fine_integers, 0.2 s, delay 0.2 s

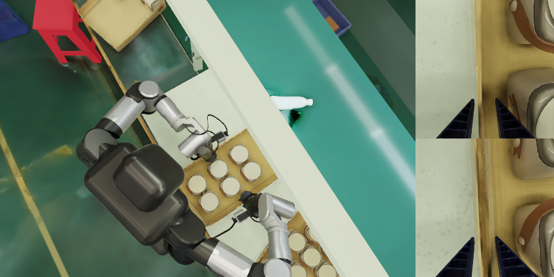R 215 -321 122, -30 22 -93, 23 96 15, 28. L 281 -57 124, 15 -20 -97, -22 -96 16, 30. Camera 160 -156 1404, 13 12 -98, 68 -73 0
21483,-32112,12250,-2950,-27820,-2640,2819,28095,-5720,12437,29345,-3069,2509,2956

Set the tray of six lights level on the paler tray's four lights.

21521,-32231,14266,-2927,-27820,-2688,2958,27825,-5180,14109,29407,-3041,2367,3004
